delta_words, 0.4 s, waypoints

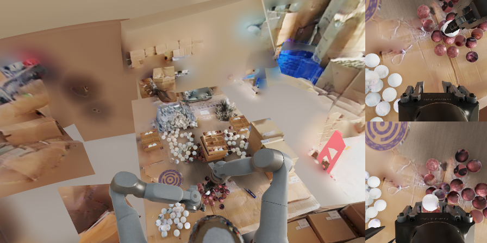R 143 1206 506, -20 98 -3, 88 19 42, 36. L 81 1207 384, 21 97 12, 98 -19 -10, 41. Camera 1310, -2 71 71, 100 2 0

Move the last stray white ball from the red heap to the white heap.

R left 95 down 19 near 114 tipnear 3 cw 7 tipleft 9 close 11 L left 115 up 30 near 39 tipaway 4 ccw 2 tipleft 9 open 1
